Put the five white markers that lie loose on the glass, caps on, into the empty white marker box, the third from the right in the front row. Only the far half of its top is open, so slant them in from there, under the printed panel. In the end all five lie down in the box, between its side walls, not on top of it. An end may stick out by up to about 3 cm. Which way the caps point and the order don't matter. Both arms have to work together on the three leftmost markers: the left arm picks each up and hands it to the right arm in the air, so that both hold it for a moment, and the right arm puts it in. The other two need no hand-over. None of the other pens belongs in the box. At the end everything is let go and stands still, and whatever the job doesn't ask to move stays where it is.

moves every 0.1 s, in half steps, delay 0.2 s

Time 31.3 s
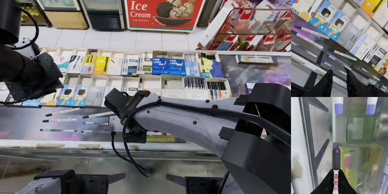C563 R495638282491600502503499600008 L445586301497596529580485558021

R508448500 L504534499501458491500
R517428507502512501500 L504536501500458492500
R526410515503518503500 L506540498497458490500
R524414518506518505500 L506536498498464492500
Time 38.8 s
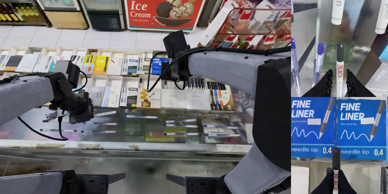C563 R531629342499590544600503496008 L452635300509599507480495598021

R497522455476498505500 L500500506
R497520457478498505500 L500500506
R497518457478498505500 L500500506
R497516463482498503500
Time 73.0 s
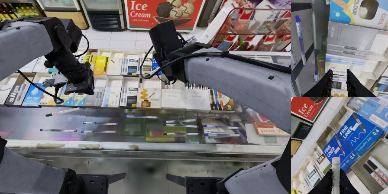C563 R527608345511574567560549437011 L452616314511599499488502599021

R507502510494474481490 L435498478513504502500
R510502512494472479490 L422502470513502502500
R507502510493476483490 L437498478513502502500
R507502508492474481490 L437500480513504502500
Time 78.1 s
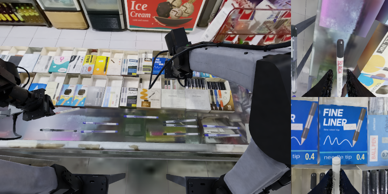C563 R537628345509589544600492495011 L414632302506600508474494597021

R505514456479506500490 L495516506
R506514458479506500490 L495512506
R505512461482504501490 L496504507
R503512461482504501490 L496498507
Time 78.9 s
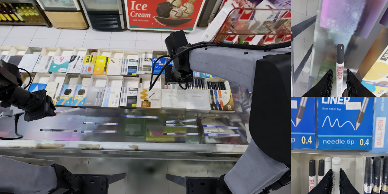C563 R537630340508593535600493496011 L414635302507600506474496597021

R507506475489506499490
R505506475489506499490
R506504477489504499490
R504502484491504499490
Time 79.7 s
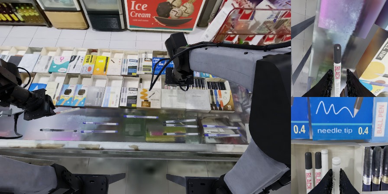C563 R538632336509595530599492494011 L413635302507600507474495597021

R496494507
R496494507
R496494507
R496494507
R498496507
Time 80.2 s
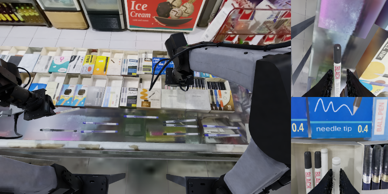C563 R538632336510595529599492493011 L413635302507600507474495597021

R499496504
hold
hold
R500506500500498500505 L503508497498500499500
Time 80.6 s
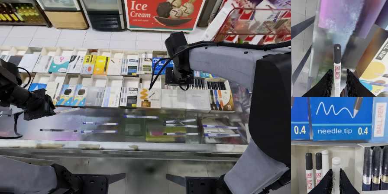C563 R538631336509595529599492493011 L413635302507600507474495597021

R501512498498498499500 L505516494495500497500
R503516495496498499508 L506522492493500496500
R502520493 L507524489492500494500
R501514496498498499514 L508520491494500495500
R501510496498498499507 L508516491494500495500
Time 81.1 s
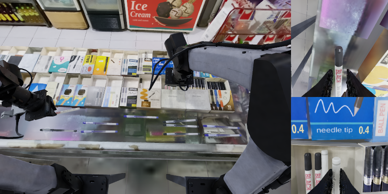C563 R538632336510595528599492493012 L413637302508600505474497597021

R499486502504498501500 L506510492
R498464507509498503500 L506508492
R496436514519498507500 L504506493498500499484
R493406519526498509500 L504506493498500499484
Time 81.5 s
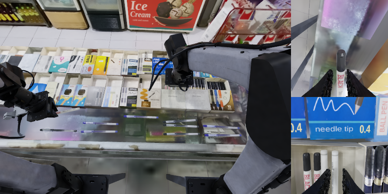C563 R538633336510596528599492493019 L414638301509600503474499597021

R493394519530498510500 L505506494498500499493
R487410512528512516505 L504506493
R482436503521524521505 L504506493
R479458498518534526509 L509476487498502499500
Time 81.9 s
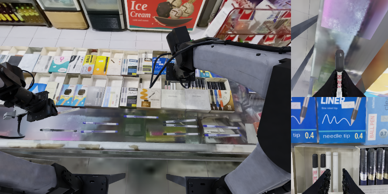C563 R537624338507593536600495492020 L414638301509600503474499597008

R475464495518540530506 L511446482498504499500
R477468494518530524500 L511444482
R477468494518532526506 L524422490498508499500
R476468497519534528506 L533404505500510500500
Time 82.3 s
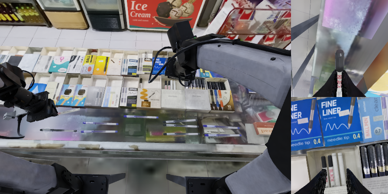C563 R535619338505591541597506475029 L415637300510599501475502597008

R479470498518530524500 L532408509501510502500
R479468498520528523506 L550416518502510501500
R480468498520530525506 L567428519500508500500
R482468497520530523500 L574434523498506499500
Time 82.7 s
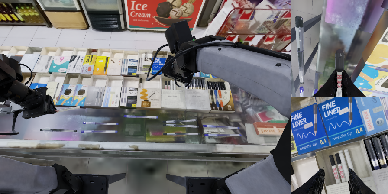C563 R533617337503590543592515463036 L418630301510599501480501598008

R483466499522530523505 L578438530
R482466501522532523505 L577442533502498501500
R485468500522532523500 L583448533
R490470503520526517500 L559454522502494499500
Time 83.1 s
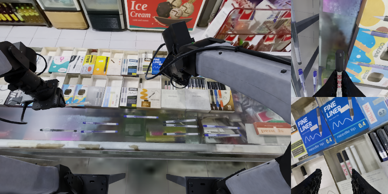C563 R530615336500588547583526451045 L430625307510599498488503599008

R494470502519526515506 L560454524502492499500
R492468502520528517506 L565456526502494499500
R490466501520530519500 L580456534
R494468502519524515500 L564464524
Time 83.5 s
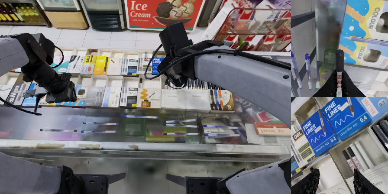C563 R528614335499587549576533443049 L439622311510600499488502599008

R494468502519526515506 L561470523496494499500
R494468502520528517506 L567472519495494497500
R491468499520530519500 L580470530495496497500
R496470499519524515500 L565470520
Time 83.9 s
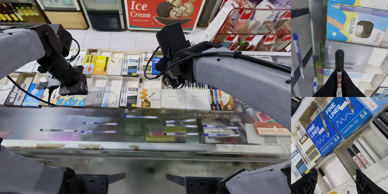C563 R526613335499585552566540436055 L449619316509600501490500600008

R496468501519526515506 L562470519496496499500
R496468501522528516506 L564470518496496499500
R494466500522532518500 L577468526
R496468499519524515500 L564472516
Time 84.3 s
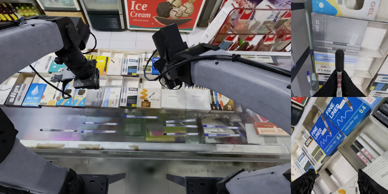C563 R524611334500583555554547430062 L461618322510600501492500600008

R496466501520526517506 L561472515496496499500
R496466501520528517506 L564470516494496500500
R494464500522532518500 L577468526494498500500
R496466499519524515500 L565472514
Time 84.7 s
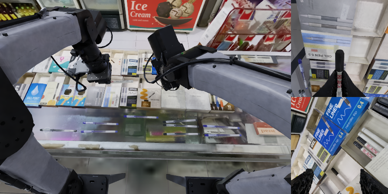C563 R523610334501582558544551427066 L470616326510599501494500600008

R498464501520526517506 L561472508494498500500
R498464501520528519506 L561470508492496500500
R494462500523532520500 L577468520494498500500
R496464499522526516500 L563472508494498500500
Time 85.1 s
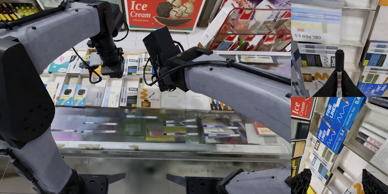C563 R521609333502580560532556424071 L481614332510599501496499600008

R497466503519526515505 L561474502492498500500
R500466506519526515505 L557474501490496501500
R498466507519526515500 L562472510492498502500
R496466507519522515500 L559476503492500502500
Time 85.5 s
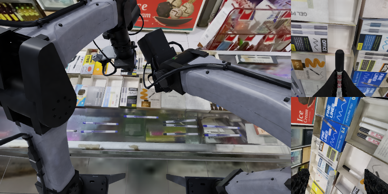C563 R520608333504578562520561423076 L491612338511599501498499600008

R497476518521522514500 L538480486490498503500
R498484528521522514500 L514482477490496503500
R498486528518518511500 L501484475490494503500
R498496528514512506479 L500484479492496502500
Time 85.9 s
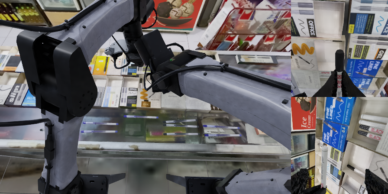C563 R519607333506576565509564424077 L500611342511599502499498600008

R500500527511508503479 L501482483494496502500
R501498529513506502489 L502482485
R503496530513506502500 L502486487
R501494531513504502500 L503492489
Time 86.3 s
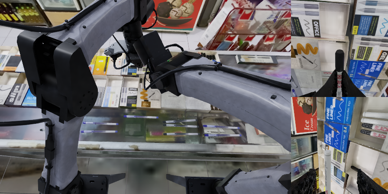C563 R518609335507575566504565424057 L499610340510599500498501600008

R505496530513506502500 L504496493
R507496529511506503500 L503496497
R506490525511504503500
R505488522511504501500
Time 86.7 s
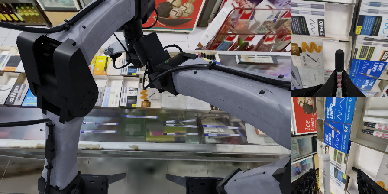C563 R518610336507575566503566425057 L500609339510600498497502600008

R503486518511504501500
R503486518511502501500
R503486518511502501500
R503486516511502501500
R504488513508502500500
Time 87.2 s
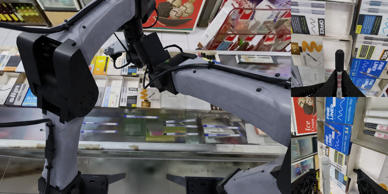C563 R518610337507574567502567426057 L500609339510599498497502600008

R505492509506502498500
R506496505
R504498501
hold
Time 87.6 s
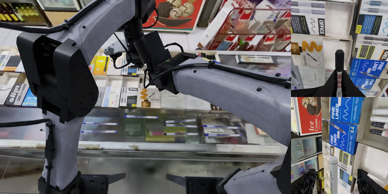C563 R518609339507571570500570428057 L500609339510599498497502600008

hold
hold
R501504498
hold
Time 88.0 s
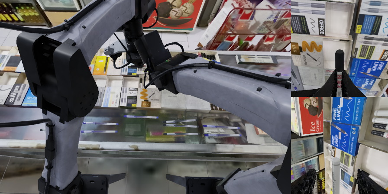C563 R518609340507571570501570429057 L500609339510599498497502600008

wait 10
R499502498500500500460
R499502498500500500460
R499502498500500500469
R499502498500500500488
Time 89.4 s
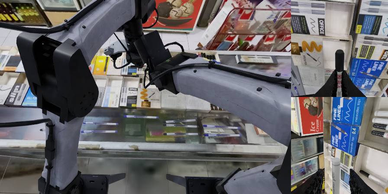C563 R518609339507571570501570429027 L500609339510599498497502600008

R499502498500500500495
R499502498500500500495
R499502498500500500495
hold
